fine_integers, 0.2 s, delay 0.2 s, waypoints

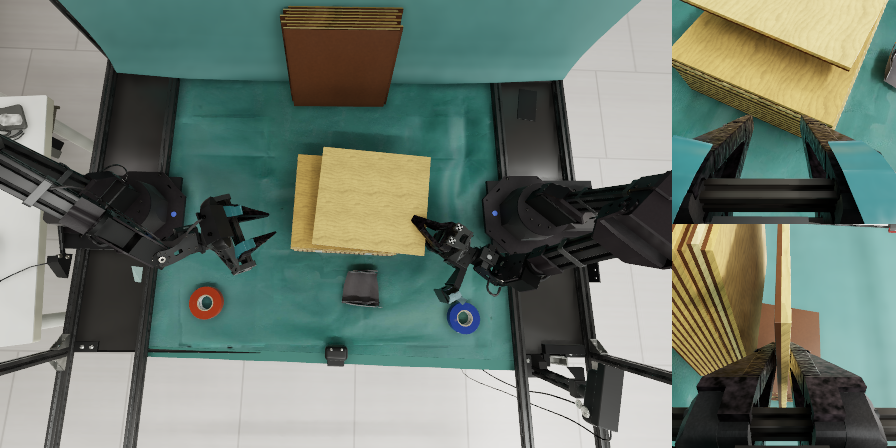R -36 -172 117, 52 85 -3, -1 4 100, 7. L -49 144 134, 35 -79 -51, -92 -39 -2, 37. Camera -162 16 794, 17 -2 -98, 0 -100 2
-3650,-17239,11737,5110,19417,18681,689,-4858,14416,13439,19449,-13026,11302,3660

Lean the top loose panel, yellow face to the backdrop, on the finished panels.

-3685,-17398,13025,5124,19034,19239,0,-4776,14418,13430,19482,-13002,11298,3766
